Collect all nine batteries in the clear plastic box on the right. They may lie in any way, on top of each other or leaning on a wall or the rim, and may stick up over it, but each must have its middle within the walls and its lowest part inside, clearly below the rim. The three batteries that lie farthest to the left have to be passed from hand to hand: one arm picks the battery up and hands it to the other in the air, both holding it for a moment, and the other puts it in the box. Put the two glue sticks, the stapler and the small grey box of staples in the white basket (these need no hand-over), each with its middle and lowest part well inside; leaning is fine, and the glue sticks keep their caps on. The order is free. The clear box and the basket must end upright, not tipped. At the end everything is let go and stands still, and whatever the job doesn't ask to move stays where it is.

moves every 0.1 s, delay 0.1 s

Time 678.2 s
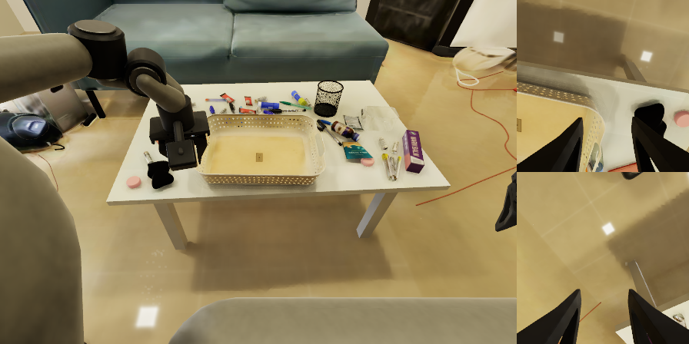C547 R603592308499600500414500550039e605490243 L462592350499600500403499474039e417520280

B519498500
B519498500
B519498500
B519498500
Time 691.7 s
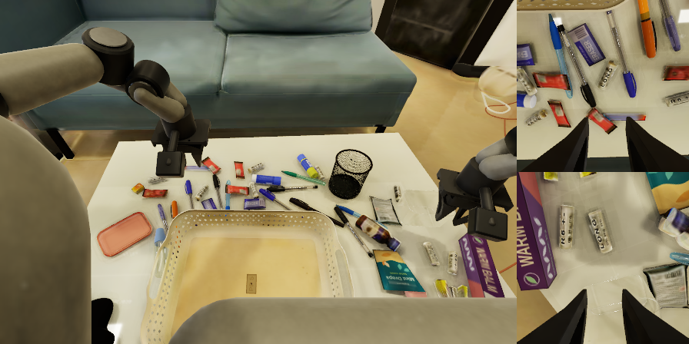C546 R594612319500600497404501528028e619518254 L464600350502600507400502502030e419529280

R497511482504482500500
R498508488503487500500
R498507490501491500500
R498504495501496501500
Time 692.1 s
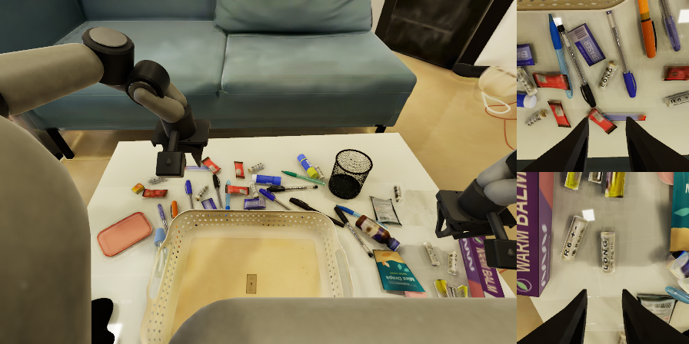C546 R593614314502600502400502508028e618514253 L464600350502600507400502502030e419529280

R498503495
R500502498
R499502499
R498502499
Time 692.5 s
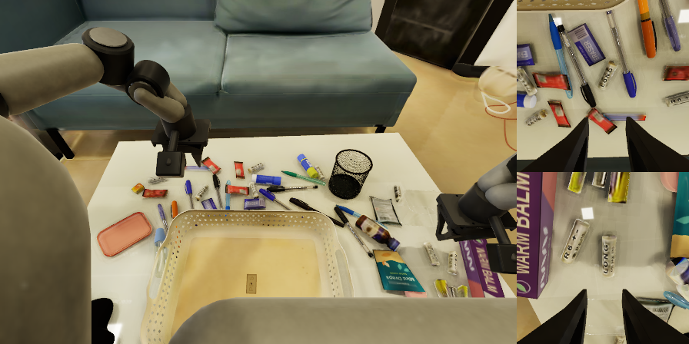C546 R593615313502600502400501507028e617513252 L464600350502600507400502502030e419529280

R498502499
R499502499
hold
hold
hold
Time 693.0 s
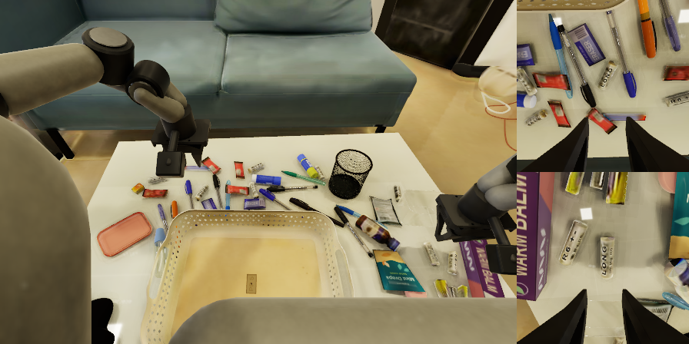C546 R593615313501600502400501507028e618514253 L464600350502600507400502502030e419529280

hold
R499507498499501500500
R498513497
R498523495
R500529495498501500500
R500526496
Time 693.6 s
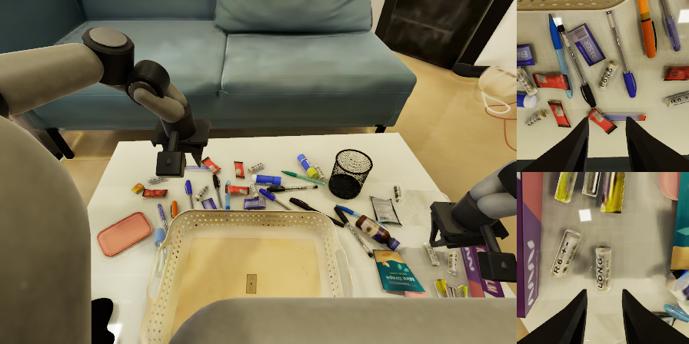C546 R592623312500600501400500508028e619518254 L464600350502600507400502502030e419529280

R500520498
R501513501
R503510502
R502507501500500499478
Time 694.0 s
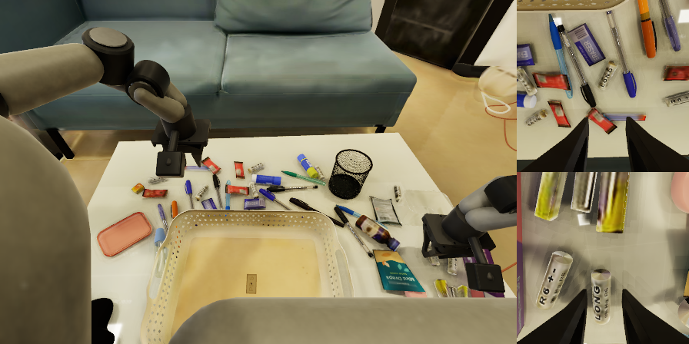C546 R592629311499600499400499508028e620523255 L464600350502600507400502502030e419529280

R502503501501500499478
R502501501501500499490
R502500503501500499494
hold
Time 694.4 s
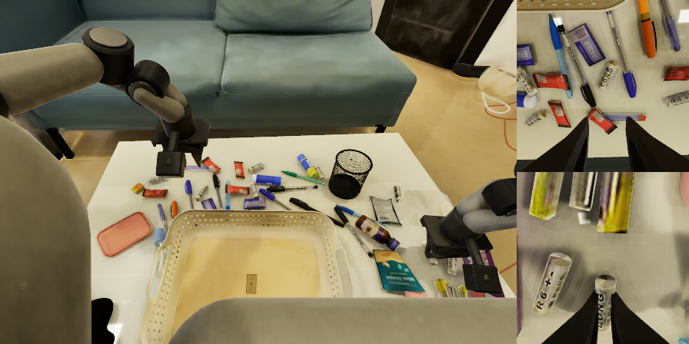C546 R592630311499600500400499508010e620524255 L464600350502600507400502502030e419529280

hold
R501500499500500499494
R501500500500500499494
R501493500500500500494 L500501501500501500500
R501486500 L500503501500503500500
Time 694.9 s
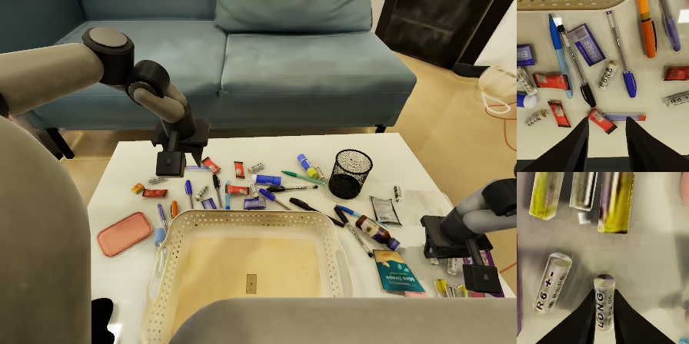C546 R592630311500600500400500508014e620523255 L464600350503600507400502503030e419529281

R501471503500505500490 L499505504501505500500
R500458507500510500490 L500507505502507500500
R505460516501523498490 L502509507503511499500
R507468522501534498490 L502512506503513499500
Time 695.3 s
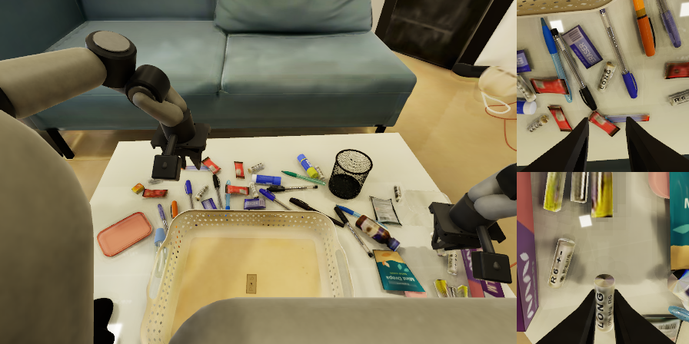C546 R592617314499600500403499525005e618516253 L463602351503600509401502513030e419533282

R507479524500538499500 L502515506503514499500
R508485524500539499500 L502516506504515500500
R507489524500539499494 L504517506504515500500
R504492523500539500494 L507518505503514499500
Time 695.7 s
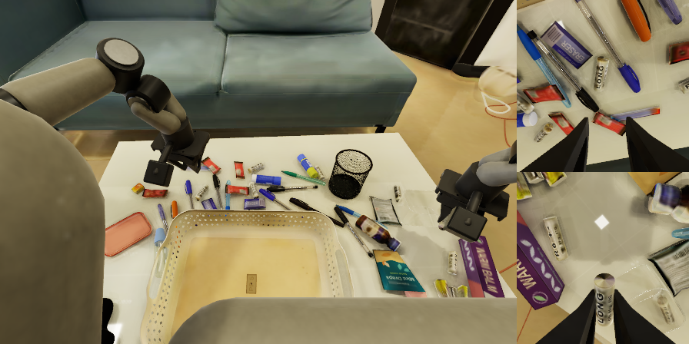C546 R595611323500600499432501573014e617514252 L462608354505599514406500533030e420542284

R503495523501538500494 L506519503501509499500e505520504
R502497523501536500490 L507519502500505499500e504511503
R500498519500532500490 L505512504
R498499517500528501490 L503507508
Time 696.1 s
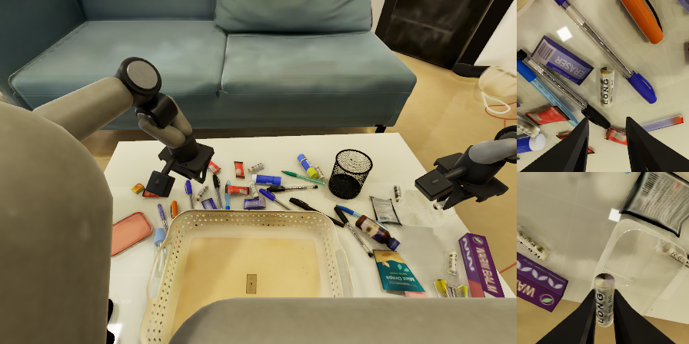C546 R598611331501600499479501598014e619518253 L464615354507599513409501542030e421549285

R498498515501522501490 L502506505
R498498514501517501490 L502506503e501492501
R500498510500512500490 L501502503e500486502
R500498508500509500490 L499496505
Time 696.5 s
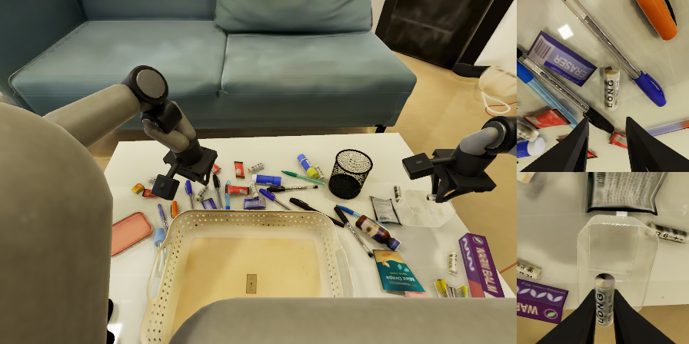C546 R598611335501600499505501600014e620524256 L466619353508599512410503543030e422550286

R499498505501505500490 L495493508503499501500
R500497504 L497497505
R500497503 L498498504
R500497502 L498498504
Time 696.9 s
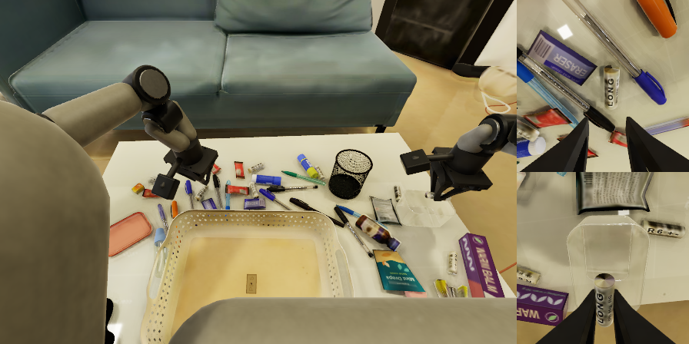C546 R597611336501600499509501600014e620526257 L465618355507599513410501543030e422548286

R499497502 L499498503
R500497503 L499498502
R501498502
hold
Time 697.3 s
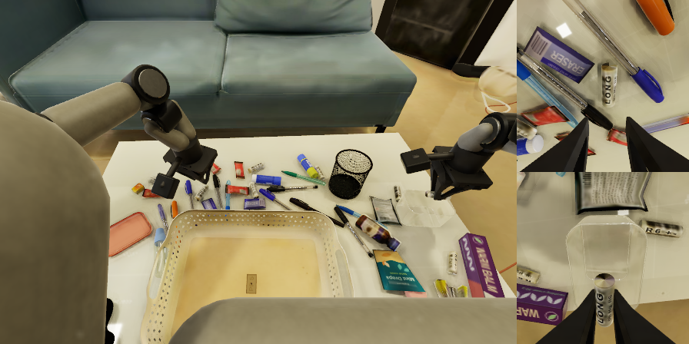C546 R597610336501600499509501600014e620526257 L465618355507599514409501542030e422548286

hold
hold
R499507501500500500506 L500506502
R499515501 L501512504500498500500
R499528501 L503521503
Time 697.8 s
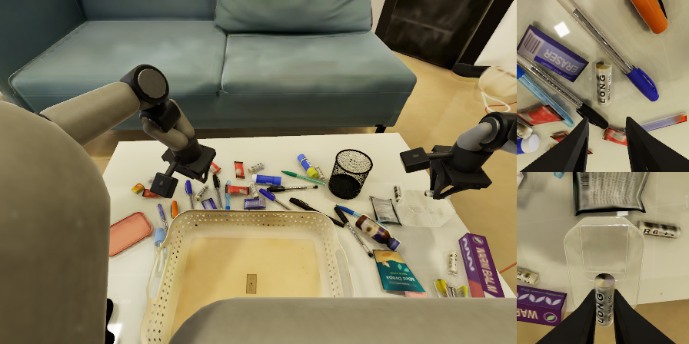C546 R597611338501600501509499600014e620528258 L463619356507599515409500541030e422549286

R499538498 L505526503500498499500e506507504
R499536497 L505524501e505503504
R498530496 L503517500
R499520498 L503509505
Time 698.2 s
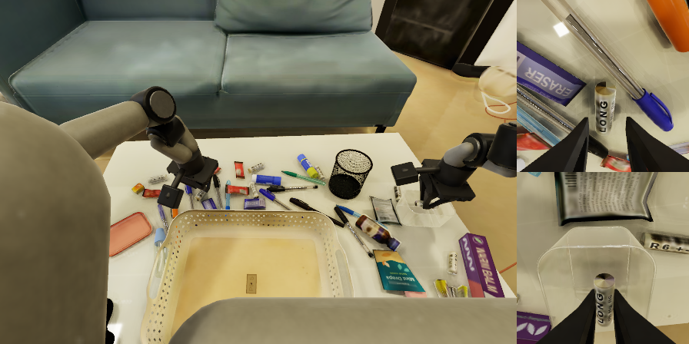C546 R597624338501600500510500600014e620535259 L464628357506599515408500539030e423551287

R499515498 L504510502
R500509498500500500514 L504508500499500500495
R500507497500500500508 L503505499499500500495e503496503
R499504497 L502502499499501500493e502494502
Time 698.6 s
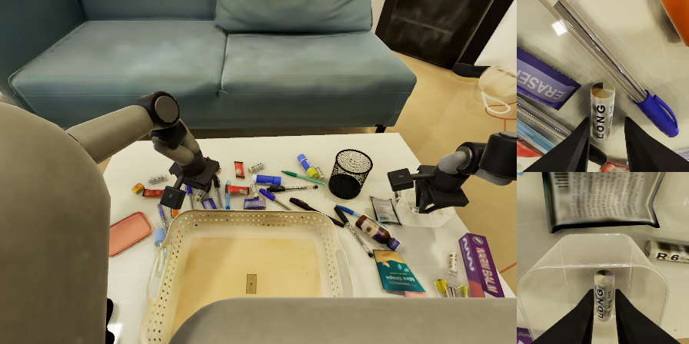C546 R597626338501600501510499600023e620538260 L464630358506599516408500539025e424552287

R500503497 L502499499500501500493
R500503497 L500501500500500500493
R499503497 L501501499500500500493
R499503497 L501501499500500500493
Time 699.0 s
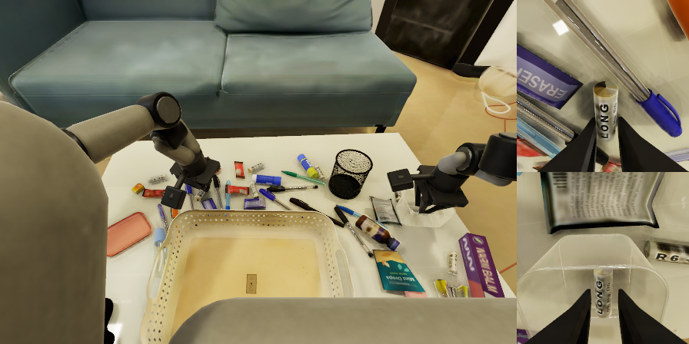C546 R597627338500600501510499600022e620538260 L465630358507599515408500539015e425551288

R500502498 L501500499500500500494
L501501499500500500495
L500501499500500500495
L500501499500500500507
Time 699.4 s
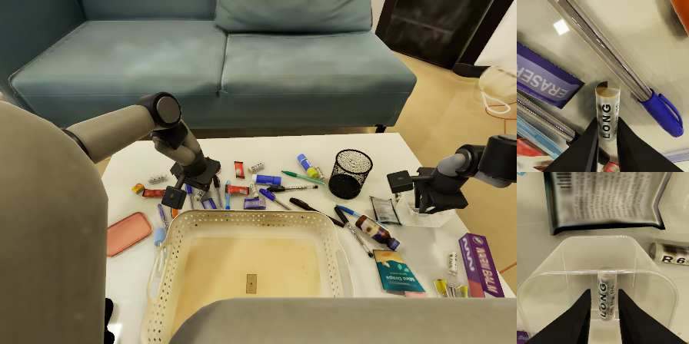C546 R597627338500600501510499600022e620538260 L465630358507599516408501539014e425551288

R500492500 L500495499500500500490
R500484500 L499489498
R494466497500495503500 L499476496
R489451495500491505500 L498465495500500500490
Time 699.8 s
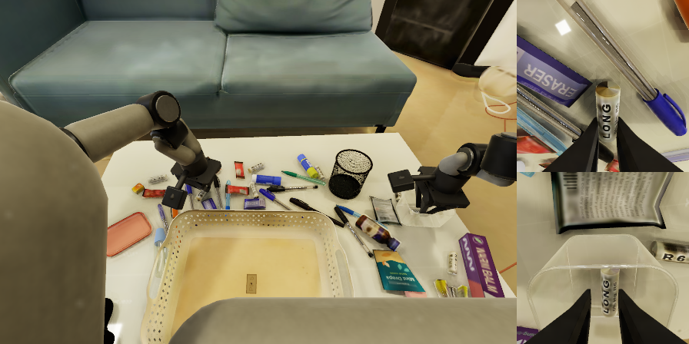C546 R596623336498600500508501600022e620533258 L466627357508599515408502539014e423548286

R473454487502479512508 L511460485500497493490
R460463481504469518508 L523461476500494486490e482466479
R453472475508465521505 L533469468499492481490e482470473
R453478473509466521500 L536472467499491480490
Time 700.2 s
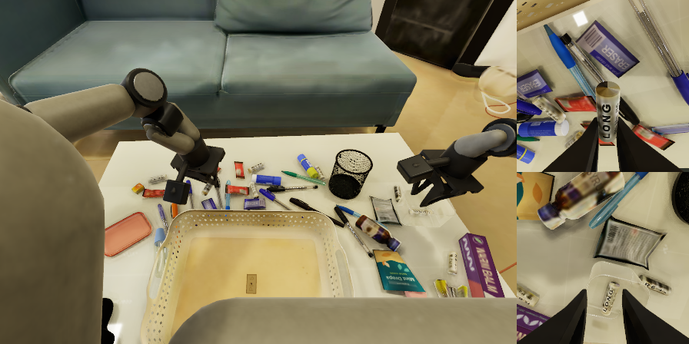C546 R583608331479598501475494597029e619519254 L474614349522597515407516534014e419539282

R452478474512467522500 L541475466498491478490
R452477475515468522500 L543478464497491477490
R452478474518469521500 L543482462495491476490
R451478474520470522500 L544484460494492476490
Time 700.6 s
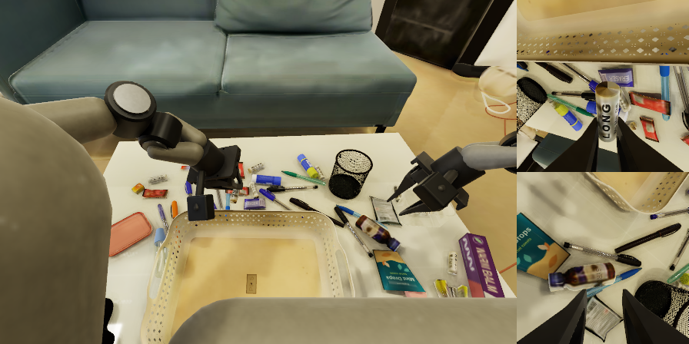C546 R560598320446584502437458566029e618514251 L494603334551584517415548519014e413533271

R450479473521472522500 L542486463494493477490
R451479473523474522500 L541488465494494478490
R452479475523477521500 L536491470494495480490
R457481477521480518500 L533492473495496482490
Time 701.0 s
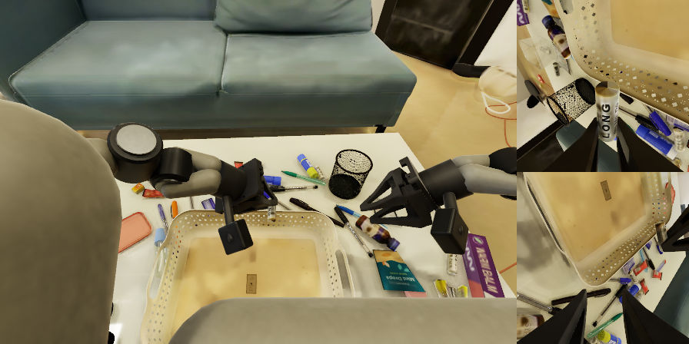C546 R541590309423564502438425521029e618516252 L511598320573567517432573507014e411533266

R462491485515487513500 L526493479496497486490e502502500
R464500491510493509500 L522494482497499488490e504499503
R473506495505497505500 L515492493500500492490
R481505497501499503500 L510493499501499495490
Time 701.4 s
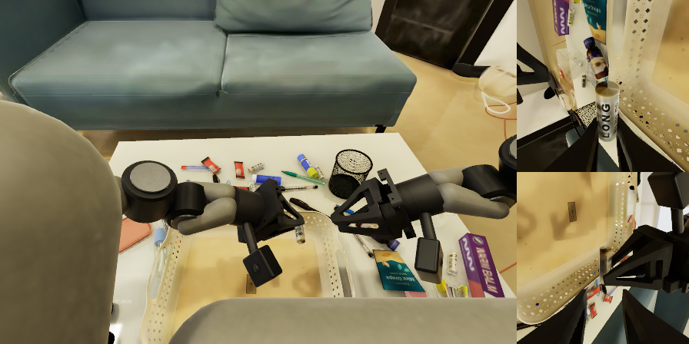C546 R527589304415553500447415501029e619522254 L519597313582555516444583499014e411535265

R492504501 L505497498
R497502501 L503497498
L503496499
Re496497500 L503496499
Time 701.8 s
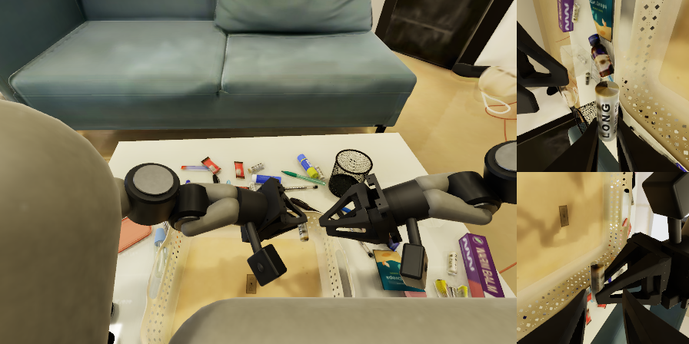C546 R525590305415552500448415500029e620525255 L520597312582555516445583498014e411535266

Re496497500 L503496500
R500496506503499499500 L503496500
R499495504 L502497500
L501499500
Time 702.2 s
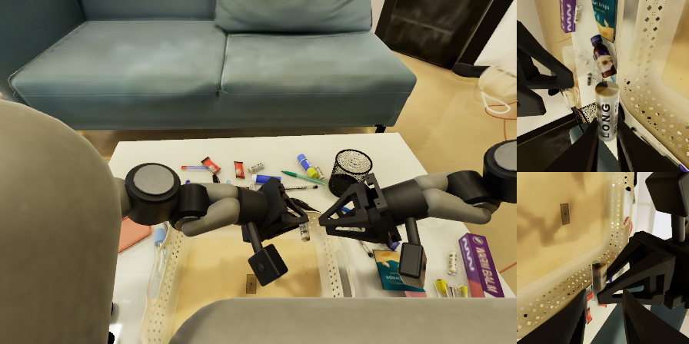C546 R525590305415553501447415500029e619525255 L520596312583554516446584499014e411535266

hold
hold
hold
hold
